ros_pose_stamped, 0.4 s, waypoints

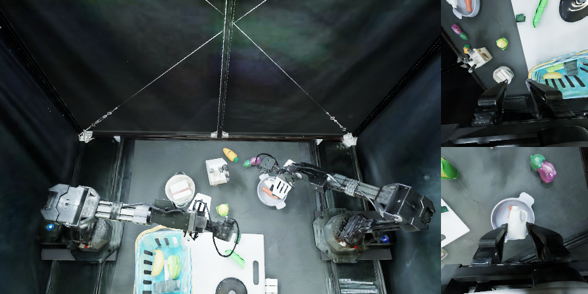R 177 -221 87, 11 20 -97, 87 -50 0, 42. L 12 79 238, 24 -6 -97, -92 30 -25, 38. Camera -217 43 1210, 45 -4 -89, 0 -100 4
right_pose: {position: {x: 0.1772, y: -0.2207, z: 0.0871}, orientation: {x: -0.860, y: -0.496, z: -0.101, w: 0.060}}
right_gripper: {position: 0.0416}
left_pose: {position: {x: 0.0122, y: 0.0790, z: 0.2380}, orientation: {x: -0.583, y: 0.803, z: -0.097, w: 0.082}}
left_gripper: {position: 0.0377}

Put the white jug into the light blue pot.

right_pose: {position: {x: 0.1768, y: -0.2227, z: 0.0738}, orientation: {x: -0.863, y: -0.492, z: -0.098, w: 0.058}}
right_gripper: {position: 0.0348}
left_pose: {position: {x: 0.0122, y: 0.0791, z: 0.2380}, orientation: {x: -0.583, y: 0.803, z: -0.097, w: 0.082}}
left_gripper: {position: 0.0389}
